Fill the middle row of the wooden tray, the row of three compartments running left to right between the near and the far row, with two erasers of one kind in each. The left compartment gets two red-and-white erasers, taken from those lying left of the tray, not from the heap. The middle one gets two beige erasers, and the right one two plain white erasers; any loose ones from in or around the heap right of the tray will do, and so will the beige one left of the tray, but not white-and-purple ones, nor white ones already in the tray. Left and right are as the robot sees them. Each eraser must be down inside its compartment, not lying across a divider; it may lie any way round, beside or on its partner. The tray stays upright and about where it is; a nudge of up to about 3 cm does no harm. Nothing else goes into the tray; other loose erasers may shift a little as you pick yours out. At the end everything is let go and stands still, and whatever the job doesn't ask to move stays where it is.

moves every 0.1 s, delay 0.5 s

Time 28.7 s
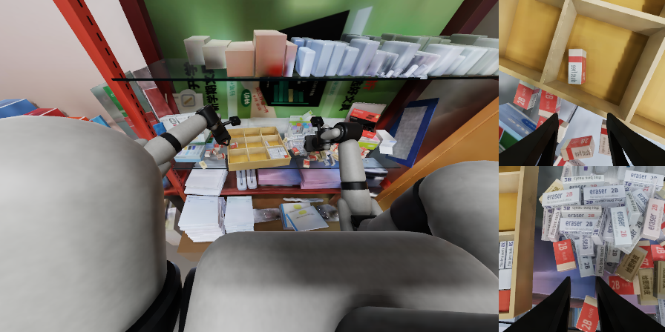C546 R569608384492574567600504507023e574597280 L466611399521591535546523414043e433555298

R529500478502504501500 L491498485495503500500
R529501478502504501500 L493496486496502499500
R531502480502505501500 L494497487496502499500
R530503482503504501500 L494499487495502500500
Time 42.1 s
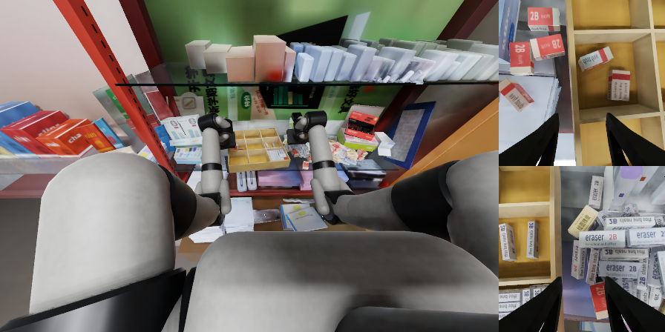C546 R561612397497580560600499507038e565589293 L476615389505585552599489508042e477591292

R525499484503501501500 L480499481505492503500
R535498480504503500500 L475501476506491504500
R523504485502502500500 L484505484503494502500
R520504486502502500500 L483503484503494503500
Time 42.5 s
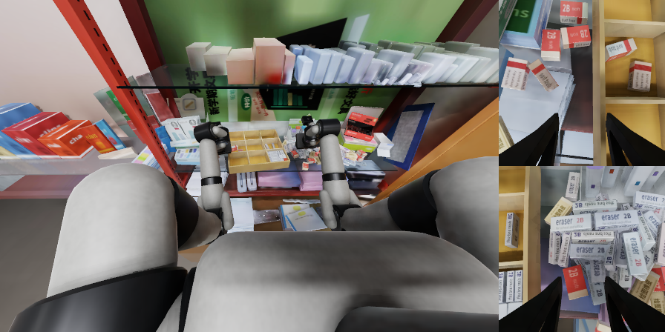C546 R571613392498576565600499504038e571595286 L469616382497582558599493516042e479598284

R526499484504502501500 L478499481505492504500
R534498480505503501500e522508474 L474501475505491505500e511513476
R522502486e518504482 L483504483502494503500e512508485
R522503486502502498500 L489506487503496501500
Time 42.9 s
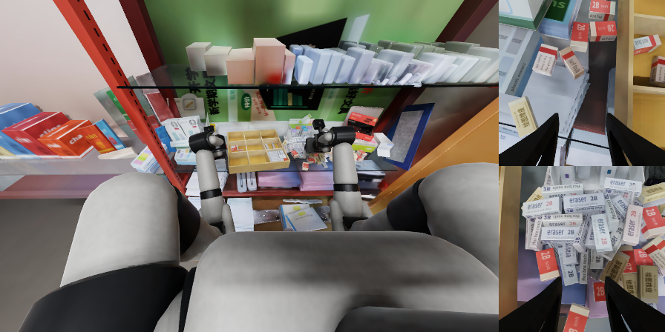C546 R581613385499574568600500502038e576599279 L463615375489578562597494524042e481603276

R526499486504502500500 L487504488506495501500
R532500482504502500500 L480509483505493502500
R522503486 L484510485502495502500
R511506498502501500500 L491511495501497501500e511503492
